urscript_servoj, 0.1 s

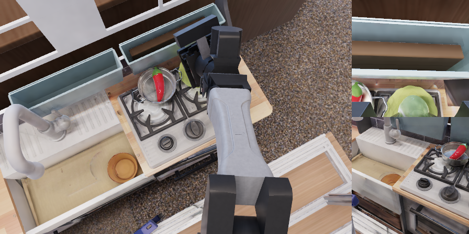R joints -30 102 67 -13 -18 -25, 399 -188 56, 70 -5 -72, 1 -100 8, 41. Camera 154 9 746, 22 -12 -97, -45 -89 1
servoj([-0.5161, 1.7828, 1.1649, -0.2286, -0.3072, -0.4416])
rq_move(115)

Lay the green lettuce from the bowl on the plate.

servoj([-0.5161, 1.7828, 1.1635, -0.2261, -0.3065, -0.4388])
rq_move(48)
